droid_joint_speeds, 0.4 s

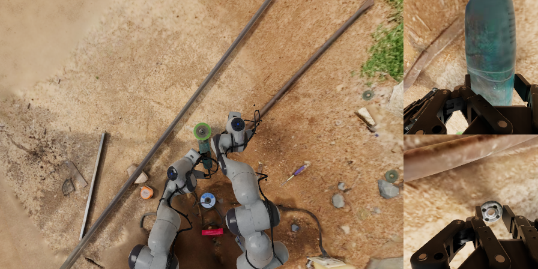R joints -1 40 -13 -101 14 139 -37, 642 -443 19, 0 1 -100, -24 97 1, 33. L joints -33 49 -10 -89 -39 157 11, 573 -244 41, 8 -55 -83, 31 81 -50, 63. Camera 609 -252 1548, 5 -2 -100, -39 -92 0

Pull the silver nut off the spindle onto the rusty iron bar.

[0.01, -0.06, -0.02, -0.01, -0.03, -0.06, 0.01, 0.35, 0.00, 0.00, 0.00, 0.00, 0.00, 0.00, 0.00, 0.74]
